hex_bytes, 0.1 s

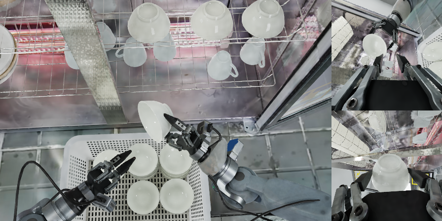R -21 760 291, -78 -34 51, -33 94 12, 97. L -95 814 204, 75 2 66, 19 95 -24, 37. Camera 1193, 0 92 38, 100 0 0

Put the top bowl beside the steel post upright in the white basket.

7FA80F7F88247FA8327107F88047FE7F58008079F3
